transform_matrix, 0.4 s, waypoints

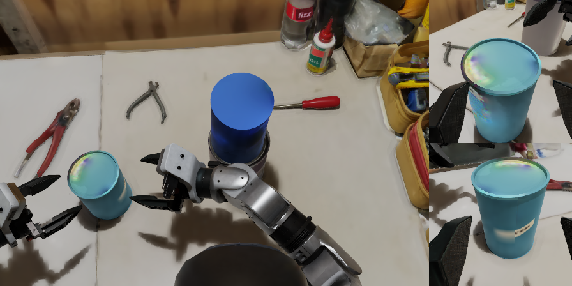R 296 149 135, 18 94 -28, 98 -20 -4, 65. L 269 270 146, 61 -75 -25, -77 -64 2, 64. Camera 7 24 864, 44 0 -90, 0 -100 -1
right matrix: 0.094 0.979 0.180 0.296 0.266 -0.199 0.943 0.149 0.959 -0.041 -0.279 0.135; gripper: 0.065
left matrix: 0.173 -0.771 0.613 0.269 -0.186 -0.637 -0.748 0.270 0.967 0.015 -0.253 0.146; gripper: 0.064

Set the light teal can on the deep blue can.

right matrix: 0.065 0.982 0.175 0.299 0.263 -0.186 0.947 0.161 0.963 -0.015 -0.271 0.140; gripper: 0.064
left matrix: 0.178 -0.762 0.622 0.264 -0.186 -0.647 -0.739 0.286 0.966 0.015 -0.257 0.144
